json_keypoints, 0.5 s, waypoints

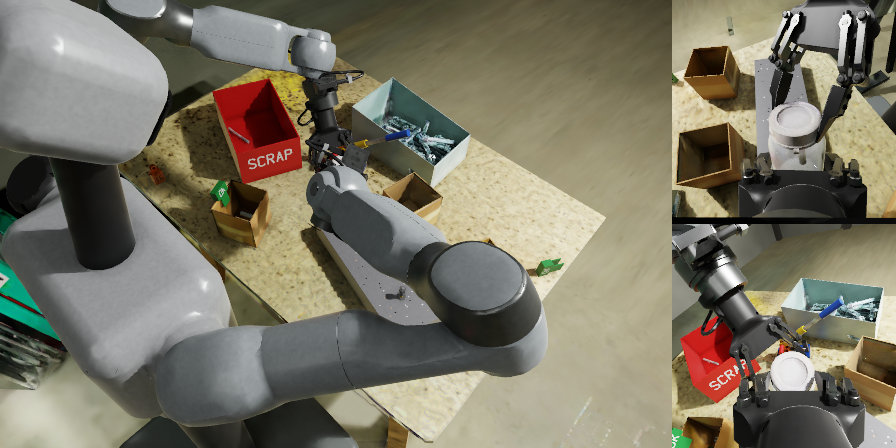R 497 52 261, 57 55 -61, 50 -82 -28, 62. L 506 73 203, -18 -49 -85, -92 39 -3, 69. Camera -48 -480 1045, 43 44 -79, 71 -70 0
{"right": {"points": [428.5, -14.9, 333.9, 476.5, 84.9, 272.2, 517.3, 18.1, 249.7]}, "left": {"points": [527.3, 131.6, 305.2, 465.2, 90.1, 201.4, 547.0, 55.9, 204.0]}}

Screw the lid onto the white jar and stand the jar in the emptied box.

{"right": {"points": [427.1, -14.3, 333.7, 485.4, 68.5, 266.0, 505.7, 34.0, 254.2]}, "left": {"points": [527.5, 131.4, 305.1, 455.9, 94.7, 200.5, 556.8, 52.4, 203.6]}}
